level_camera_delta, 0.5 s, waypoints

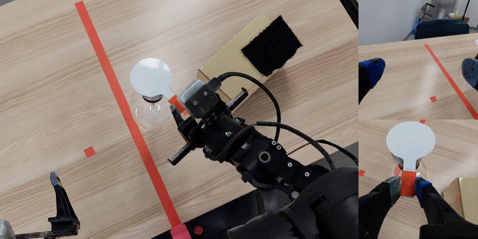R -1 720 227, -59 53 61, 72 -1 70, 15. L -234 659 91, -9 10 99, 99 -4 10, 92. Camera 895, 0 96 27, 100 0 0

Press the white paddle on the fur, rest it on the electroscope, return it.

R496513497500500500485
